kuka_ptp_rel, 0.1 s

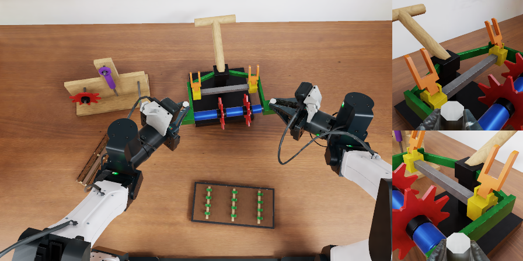R joints -6 95 37 33 -58 -20, 385 -143 154, 57 79 -22, 81 -58 0, 13. L joints -13 79 27 40 27 7, 360 85 187, 74 -64 -18, -66 -75 -1, 13. Camera 25 41 881, 37 2 -93, 0 -100 -2

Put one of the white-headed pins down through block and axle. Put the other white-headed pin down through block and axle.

R: GRIP(0.0)
L: PTP_REL {A1 -0.07, A2 0.11, A3 0.15, A4 -0.04, A5 -0.07, A6 -0.02}
L: GRIP(0.0)
